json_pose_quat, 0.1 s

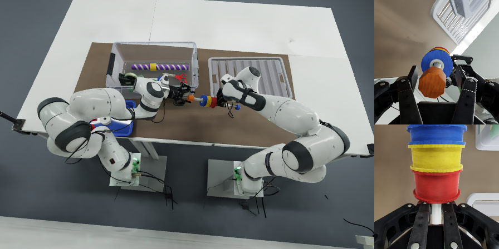R 363 -152 134, -3 40 -92, 99 11 1, 17. L 355 2 199, 18 -83 -53, 64 -31 70, 60. Camera -240 -4 1171, 39 2 -92, 7 -100 1
{"right": {"position": [0.363, -0.152, 0.134], "rotation": [0.149, -0.651, -0.731, -0.142], "gripper": 0.017}, "left": {"position": [0.355, 0.002, 0.199], "rotation": [0.476, 0.804, 0.344, -0.091], "gripper": 0.060}}

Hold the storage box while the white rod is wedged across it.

{"right": {"position": [0.368, -0.146, 0.147], "rotation": [0.150, -0.661, -0.722, -0.141], "gripper": 0.000}, "left": {"position": [0.351, 0.052, 0.212], "rotation": [0.394, 0.803, 0.440, -0.081]}}
